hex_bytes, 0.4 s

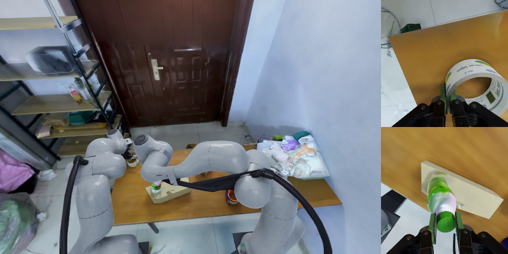R -223 856 436, 0 100 1, 72 -1 70, 32. L -536 1088 700, 0 100 0, 100 0 -9, 7. Camera 1118, -1 71 70, 100 1 0

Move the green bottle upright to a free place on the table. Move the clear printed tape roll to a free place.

654927649800800800FEE66F824671802807802FFF
